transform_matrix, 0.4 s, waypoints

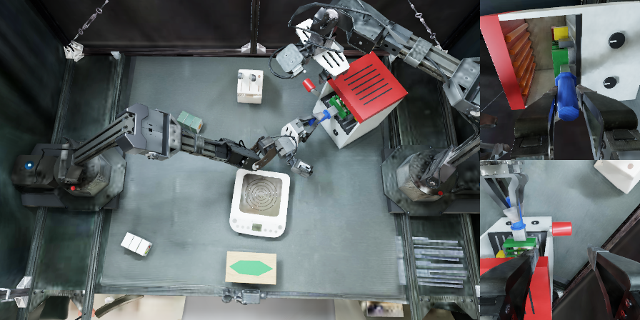R 223 -146 232, -2 3 -100, 85 53 0, 56. L 149 -180 119, 53 -85 -1, 1 2 -100, 20. Camera -250 27 990, 30 1 -95, 2 -100 0
right matrix: -0.534 0.846 -0.017 0.223 0.845 0.534 0.031 -0.146 0.035 0.002 -0.999 0.232; gripper: 0.056
left matrix: -0.847 0.010 0.531 0.149 -0.530 0.020 -0.847 -0.180 -0.019 -1.000 -0.012 0.119; gripper: 0.020

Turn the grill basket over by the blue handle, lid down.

right matrix: -0.534 0.845 -0.018 0.223 0.844 0.535 0.031 -0.146 0.036 0.002 -0.999 0.232
left matrix: -0.844 0.009 0.536 0.149 -0.535 0.022 -0.844 -0.178 -0.019 -1.000 -0.014 0.123; gripper: 0.000
